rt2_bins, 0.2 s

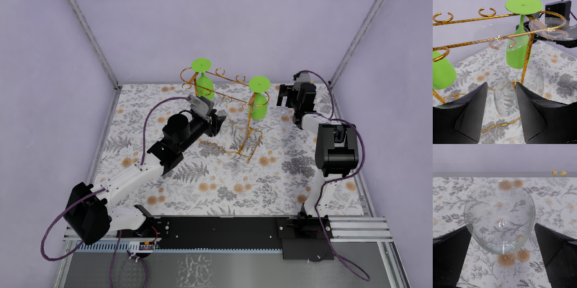R 565 -304 125, 95 2 -31, 3 -100 1, 90. L 327 20 294, 76 -65 0, -65 -76 0, 40. Camera -169 19 940, 50 1 -86, 1 -100 -1

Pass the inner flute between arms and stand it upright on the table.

0 107 128 131 128 130 128 1 136 121 126 123 122 128 142
